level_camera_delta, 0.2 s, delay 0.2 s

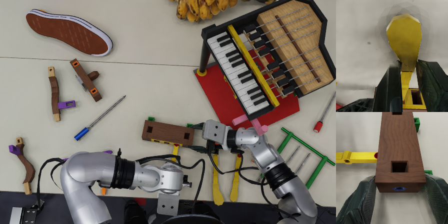R 68 902 220, -86 49 15, 18 0 98, 50. L 9 905 118, 2 99 17, -99 0 11, 16. Camera 933, 0 95 31, 100 0 0

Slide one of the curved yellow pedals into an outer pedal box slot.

R500500500500500500457 L508499542500500499484
